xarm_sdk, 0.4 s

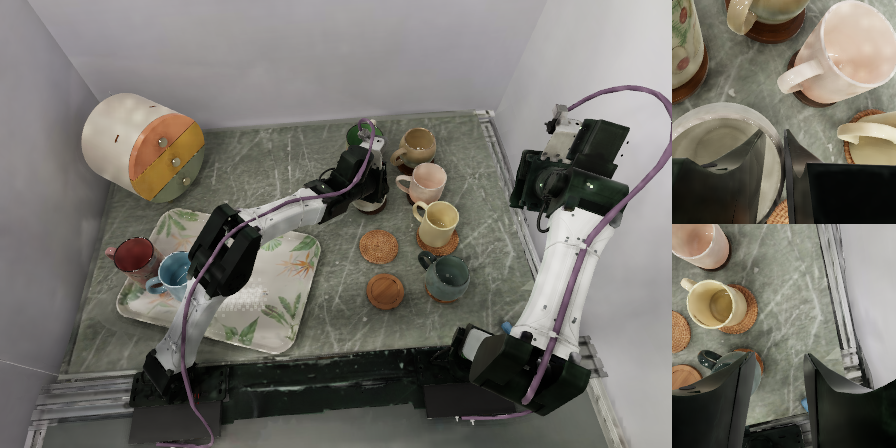R 256 -422 284, 68 -16 -72, -24 -97 -1, 39. L 432 -184 97, 61 -63 -48, -58 -77 27, 13. Camera -140 -40 909, 50 -2 -87, -7 -100 -2
right.set_servo_cartesian([256.0, -421.7, 283.6, -179.6, -44.0, -13.9])
right.set_gripper_position(355)
left.set_servo_cartesian([431.9, -183.8, 97.3, 150.1, -56.7, -11.5])
left.set_gripper_position(119)

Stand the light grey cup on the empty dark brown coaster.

right.set_gripper_position(356)
left.set_servo_cartesian([431.6, -183.6, 90.4, 150.1, -56.5, -11.5])
left.set_gripper_position(312)
